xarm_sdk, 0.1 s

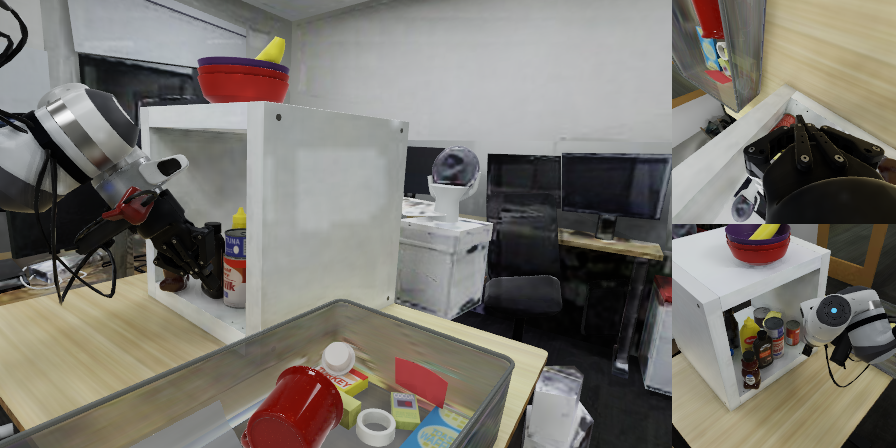R 531 -77 127, 42 -41 -81, -15 85 -51, 0. Camera 131 -598 360, 81 56 -20, 58 -81 5
arm.set_servo_cartesian([530.7, -76.6, 127.1, -148.0, 17.2, -159.5])
arm.set_gripper_position(4)

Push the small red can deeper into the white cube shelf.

arm.set_servo_cartesian([553.4, -89.7, 91.9, -141.8, 9.8, -148.6])
